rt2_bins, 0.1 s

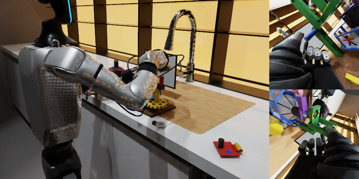R 385 -25 180, -2 94 -35, -100 -2 2, 17, tips -5 -80 140, -4 -113 142, 3 -82 91, 19 -84 92, 32 -91 85. L 425 54 133, 46 -58 67, 82 0 -57, 23, tips -3 84 137, -2 121 139, 6 89 85, 19 95 84, 32 100 78. Camera -221 -670 378, 60 73 -33, 77 -64 0

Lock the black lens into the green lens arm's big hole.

0 128 128 128 128 128 128 255 128 128 128 128 128 128 128 128 128 128 128 128 128 128 128 128 128 128 128 128 128 170 128 128 128 128 128 128 128 128 128 128 128 128 128 128 128
